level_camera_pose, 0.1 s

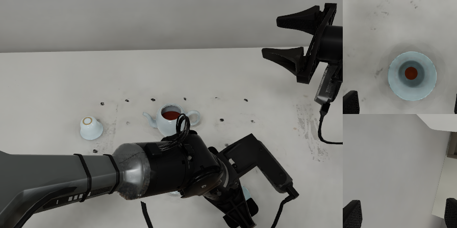R 189 381 441, -82 28 50, -45 22 -87, 71. L 98 539 212, 36 91 21, 49 1 -87, 82. Camera 636, -1 81 58, 100 2 0
R547595360418528550455522413071 L525635303536591521549501413082

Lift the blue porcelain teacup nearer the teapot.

R547595360418528550455522414070 L526636302536591520548501412082
